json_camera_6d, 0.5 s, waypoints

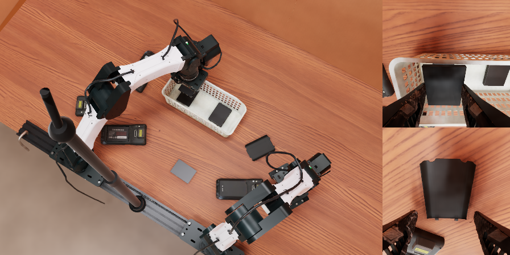R 301 198 1367, -1 28 96, 48 84 -24, 78. L -3 -145 1400, 4 25 97, 85 50 -17, 52. Camera 1394, 0 -28 -96
{"right": {"position": [0.301, 0.198, 1.367], "rotation": [0.878, -0.457, 0.145, 0.479, 0.844, -0.243], "gripper": 0.078}, "left": {"position": [-0.003, -0.145, 1.400], "rotation": [0.529, -0.828, 0.188, 0.848, 0.504, -0.165], "gripper": 0.052}}

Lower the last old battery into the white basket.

{"right": {"position": [0.301, 0.198, 1.367], "rotation": [0.878, -0.457, 0.145, 0.479, 0.844, -0.243], "gripper": 0.078}, "left": {"position": [-0.011, -0.122, 1.443], "rotation": [0.529, -0.813, 0.245, 0.849, 0.507, -0.149], "gripper": 0.045}}
